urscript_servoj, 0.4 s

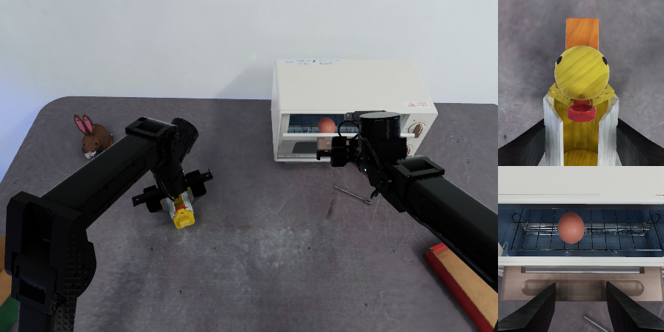R joints 12 96 74 -13 10 6, 493 -232 181, 80 0 -59, 0 -100 0, 39. L joints -21 127 110 -68 0 -42, 420 144 60, 5 -1 -100, 37 -93 2, 49. Camera 3 -5 739, 62 -1 -79, -1 -100 1
servoj([0.2094, 1.6807, 1.2952, -0.2213, 0.1793, 0.1079]) # right
rq_move(141) # right
servoj([-0.3688, 2.2099, 1.9159, -1.1920, -0.0033, -0.7394]) # left
rq_move(111) # left

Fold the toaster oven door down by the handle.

servoj([0.2298, 1.5980, 1.0745, -0.0480, 0.2112, 0.1168]) # right
rq_move(138) # right
servoj([-0.4814, 2.1731, 1.8614, -1.2147, -0.0429, -1.0904]) # left
rq_move(234) # left
